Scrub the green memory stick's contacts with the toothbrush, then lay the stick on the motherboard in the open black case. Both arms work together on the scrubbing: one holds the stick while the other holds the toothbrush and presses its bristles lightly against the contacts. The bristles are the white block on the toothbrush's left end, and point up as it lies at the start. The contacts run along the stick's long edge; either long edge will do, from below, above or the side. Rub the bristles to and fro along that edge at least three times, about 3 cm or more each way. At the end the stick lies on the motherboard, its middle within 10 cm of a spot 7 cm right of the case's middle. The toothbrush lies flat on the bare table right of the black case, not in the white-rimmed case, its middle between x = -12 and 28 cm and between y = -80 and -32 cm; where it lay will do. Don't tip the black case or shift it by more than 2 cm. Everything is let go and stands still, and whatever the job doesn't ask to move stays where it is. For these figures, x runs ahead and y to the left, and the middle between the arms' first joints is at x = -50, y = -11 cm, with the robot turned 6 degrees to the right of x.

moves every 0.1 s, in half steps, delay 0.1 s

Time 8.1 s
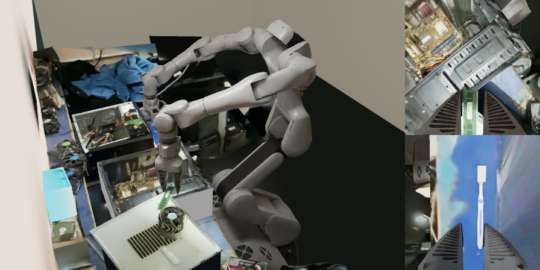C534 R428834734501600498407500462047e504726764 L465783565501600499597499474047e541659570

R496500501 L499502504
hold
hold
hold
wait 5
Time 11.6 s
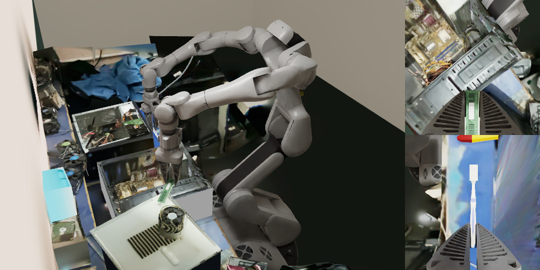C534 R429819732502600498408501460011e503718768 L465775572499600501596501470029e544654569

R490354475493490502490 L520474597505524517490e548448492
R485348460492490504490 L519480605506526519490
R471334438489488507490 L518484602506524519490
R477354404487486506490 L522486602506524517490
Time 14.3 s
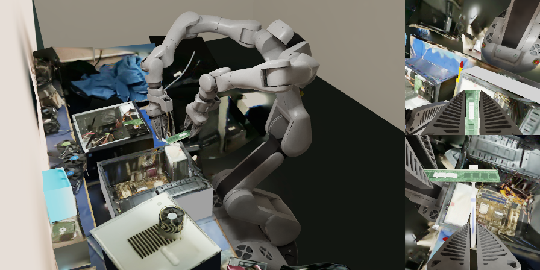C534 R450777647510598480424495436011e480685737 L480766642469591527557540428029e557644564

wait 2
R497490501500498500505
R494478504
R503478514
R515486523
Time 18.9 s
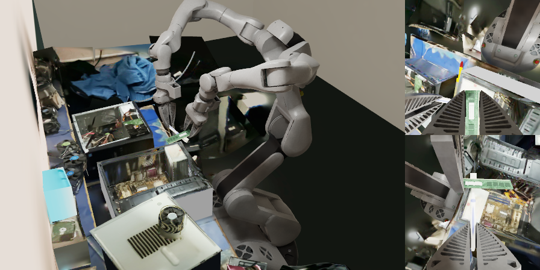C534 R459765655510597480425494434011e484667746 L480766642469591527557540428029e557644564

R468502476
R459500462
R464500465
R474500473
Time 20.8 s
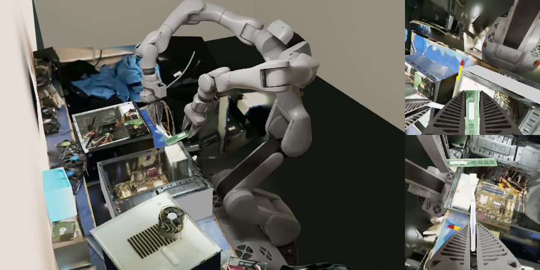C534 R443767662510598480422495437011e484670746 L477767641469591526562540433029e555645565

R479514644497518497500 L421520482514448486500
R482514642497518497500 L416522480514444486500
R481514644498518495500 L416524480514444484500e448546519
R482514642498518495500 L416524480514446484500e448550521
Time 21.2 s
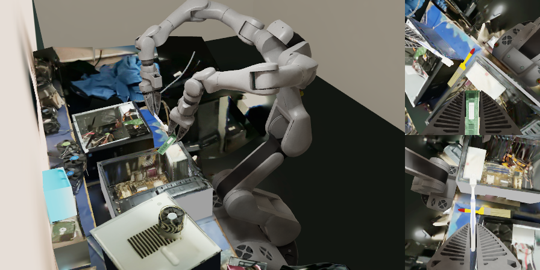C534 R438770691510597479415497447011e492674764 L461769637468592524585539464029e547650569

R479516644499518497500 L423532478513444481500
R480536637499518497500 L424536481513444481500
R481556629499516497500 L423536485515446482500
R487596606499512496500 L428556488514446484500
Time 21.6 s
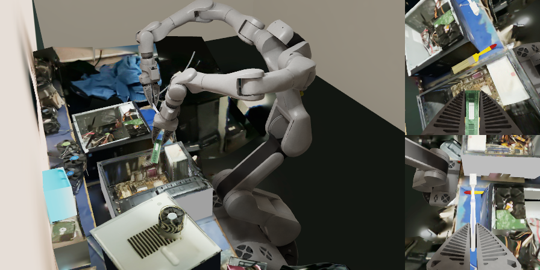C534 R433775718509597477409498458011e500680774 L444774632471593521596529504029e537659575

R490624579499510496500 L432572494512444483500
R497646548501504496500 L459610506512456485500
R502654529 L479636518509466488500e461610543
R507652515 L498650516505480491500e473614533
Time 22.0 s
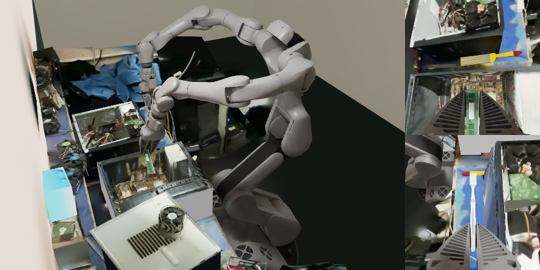C534 R429799732508597476407498463011e500689774 L432788631472594520590519539029e527672585

R505644510 L509654512503490492500
R509618505 L505622508
R514596503 L501592509
R510566497 L500564506
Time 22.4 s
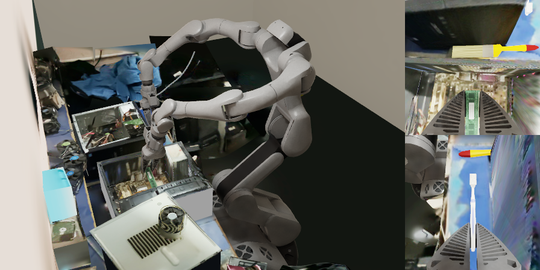C534 R429823735509597476407499463011e495701766 L432814632474595519588514546029e523689591

R508550496 L501548504
R506534496 L499532504
R506526496 L499522504
R504514495 L499514502
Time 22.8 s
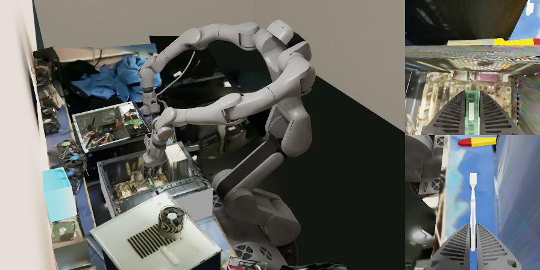C534 R429832735509597477407500463011e494708762 L432823633474595520588514546029e522695595

R502506494 L497506501
R499502496 Le502506494
R499500496 Le503506492
R502500494
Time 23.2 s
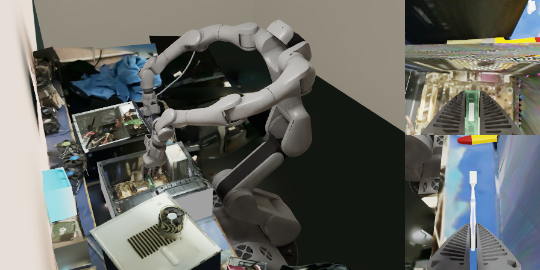C534 R429833735510597477407500462011e494709762 L432824633474595520588515545029e522696595

R502500494
hold
hold
hold
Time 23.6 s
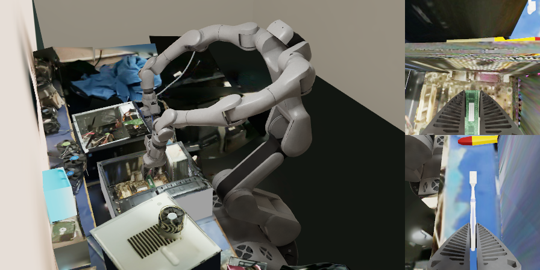C534 R430833735510597477407500462011e494709761 L432824633474595519588515546029e523697595

R500500500498500499522 L500498500499500502514
R500498500500500500522 L500496500500500500513
R502488501500500500517 L498480499500500500510
R501476504500500500505 L496462501
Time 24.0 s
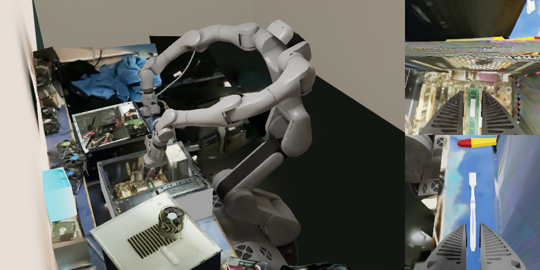C534 R430832733510596476407500462031e494709762 L432824633474595519588515545040e523696594

R497452508502502501506 L496428501
R499434508502500501505 L497402501
R492410504 L496382499501498503505
R492400505 L499374497501498503505
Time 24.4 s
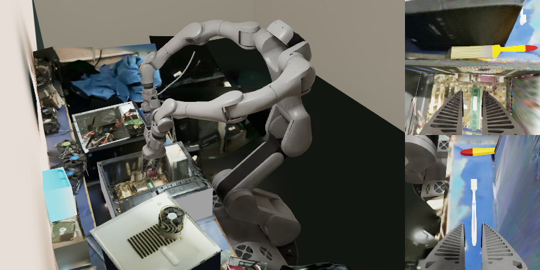C534 R431823734510597476408500462038e496701766 L432810633474595519588515545042e524688590

R491394507 L500372494
R491394507 L500370494
R491406507e517472523 L502384494e516448480
R492420505e513478517 L502396494e514458484
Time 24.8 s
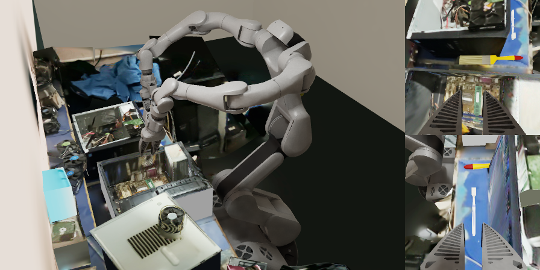C534 R430803735510597476408500462038e498692772 L433786633474594520588515546045e526676584

R494456504 L503446492
R496484505 L498480495
R502500507 L499496497
R502502505
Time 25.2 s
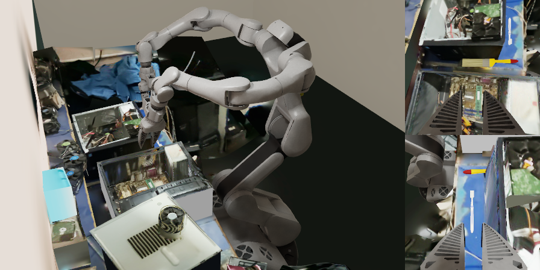C534 R429795735509597475407499462038e500689774 L433776632473594520587515546045e528671582

R502502505
R502502505
R502502505
hold
hold
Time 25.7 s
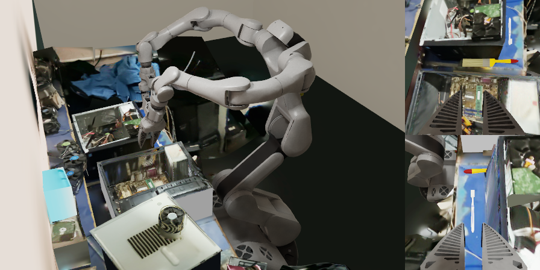C534 R429795735509597476407500462038e500689774 L433776632473594520587515546045e528671582

hold
hold
hold
hold
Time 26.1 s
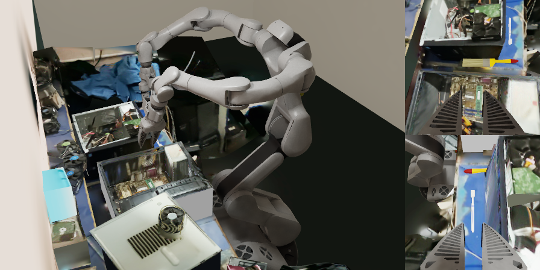C534 R429795735509597476407500462038e500689774 L433776632473594520587515546045e528671582

hold
hold
hold
hold
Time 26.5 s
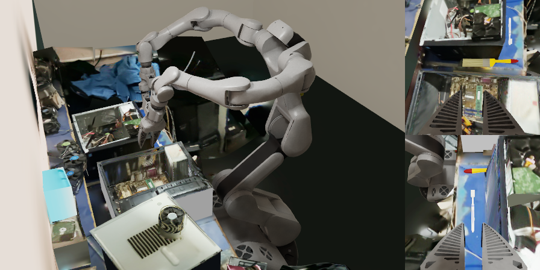C534 R429796735509597476407500462038e500689774 L433776632473594520587515546045e528671582

hold
hold
hold
hold
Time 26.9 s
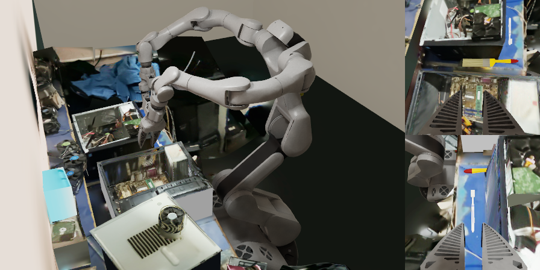C534 R429796735509597476407500462038e500689774 L433776632473594520587515546045e528671582

done
